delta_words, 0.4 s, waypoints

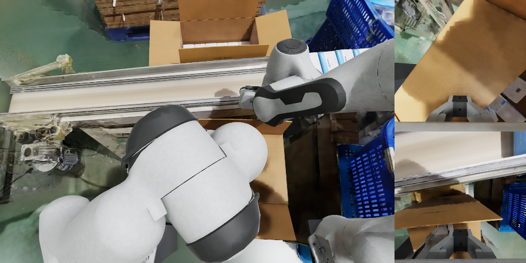R 210 791 352, 1 98 -18, 99 -3 -13, 0. L 57 953 210, -19 98 -10, 77 21 61, 0. Camera 906, -3 94 35, 100 3 0

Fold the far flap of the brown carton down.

R left 4 down 4 away 15 ccw 3 tipleft 1 L right 0 tipaway 0
